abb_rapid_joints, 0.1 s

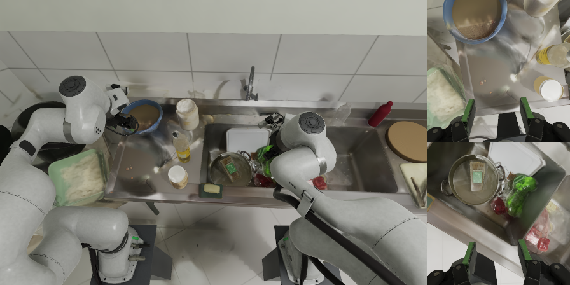R joints 20 -59 5 -170 3 128 -11, 297 -259 279, 28 8 -96, 56 -82 10, 62. L joints -3 -49 -5 -154 -2 123 5, 370 336 354, 30 0 -95, -15 -99 -4, 65. Camera -183 -40 1129, 53 2 -85, 1 -100 -2
T_ROB_R: MoveAbsJ [20.1,-59.2,4.8,-170.0,2.6,127.9,-10.9], vmax, fine, tool0;
T_ROB_R: g_MoveTo 61.8;
T_ROB_L: MoveAbsJ [-3.1,-48.7,-4.9,-154.3,-2.2,123.2,5.4], vmax, fine, tool0;
T_ROB_L: g_MoveTo 65.4;

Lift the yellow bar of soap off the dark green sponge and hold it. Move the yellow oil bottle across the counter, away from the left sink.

T_ROB_R: MoveAbsJ [25.2,-52.2,6.6,-168.9,4.4,131.7,-12.4], vmax, fine, tool0;
T_ROB_R: g_MoveTo 61.9;
T_ROB_L: MoveAbsJ [-4.6,-43.8,-7.0,-150.5,-3.7,121.5,4.0], vmax, fine, tool0;
T_ROB_L: g_MoveTo 65.9;
